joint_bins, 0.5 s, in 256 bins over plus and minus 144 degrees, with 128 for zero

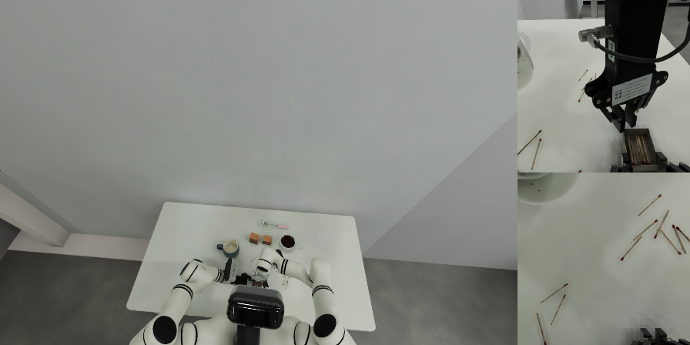R joints 57 111 -141 -74 51 79 139, 262 -71 29, 0 0 -100, -93 -37 0, 10. L joints -67 -122 -98 35 75 -68 158, 251 -17 16, -6 -78 -62, -100 8 1, 31. Camera -43 -13 1319, 62 -3 -79, -1 -100 3

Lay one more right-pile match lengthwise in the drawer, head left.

127 115 120 124 137 119 77 45 128 128 128 128 128 128 128 123
